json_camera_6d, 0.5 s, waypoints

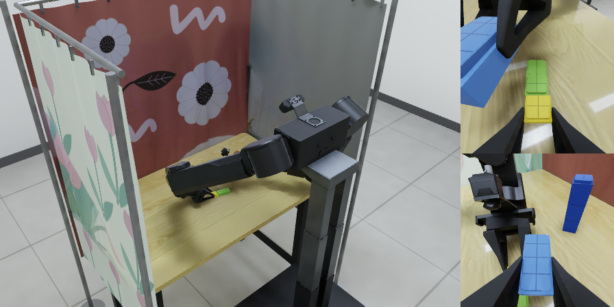R -67 99 1956, -90 44 2, -22 -50 84, 31. L -88 184 1952, 80 20 56, 40 51 -76, 30. Camera 1269, 0 -83 -56
{"right": {"position": [-0.067, 0.099, 1.956], "rotation": [-0.381, -0.747, -0.544, -0.224, -0.497, 0.838], "gripper": 0.031}, "left": {"position": [-0.088, 0.184, 1.952], "rotation": [0.443, -0.834, -0.328, 0.402, 0.512, -0.759], "gripper": 0.030}}

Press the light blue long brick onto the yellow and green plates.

{"right": {"position": [-0.028, 0.125, 1.937], "rotation": [-0.411, -0.636, -0.653, -0.404, -0.515, 0.756], "gripper": 0.000}, "left": {"position": [-0.088, 0.184, 1.952], "rotation": [0.442, -0.835, -0.327, 0.403, 0.510, -0.760], "gripper": 0.000}}
